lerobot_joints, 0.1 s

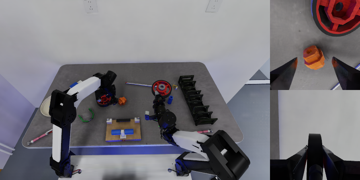R joints 34 71 15 66 24 -100, 332 -178 236, 98 13 13, -14 7 99, 24. L joints -26 122 102 -55 5 -132, 416 74 84, 17 -20 -96, 96 27 11, 65. Camera -126 -53 815, 64 -1 -76, -1 -100 0
{"right_j1.pos": 34.0, "right_j2.pos": 71.1, "right_j3.pos": 14.7, "right_j4.pos": 66.0, "right_j5.pos": 24.3, "right_j6.pos": -99.9, "right_grip.pos": 27, "left_j1.pos": -26.1, "left_j2.pos": 121.9, "left_j3.pos": 101.9, "left_j4.pos": -54.9, "left_j5.pos": 5.4, "left_j6.pos": -131.9, "left_grip.pos": 73}

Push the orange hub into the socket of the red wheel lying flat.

{"right_j1.pos": 34.9, "right_j2.pos": 69.5, "right_j3.pos": 13.7, "right_j4.pos": 66.0, "right_j5.pos": 21.4, "right_j6.pos": -101.5, "right_grip.pos": 0, "left_j1.pos": -26.8, "left_j2.pos": 122.1, "left_j3.pos": 101.4, "left_j4.pos": -54.2, "left_j5.pos": 5.1, "left_j6.pos": -140.1, "left_grip.pos": 73}
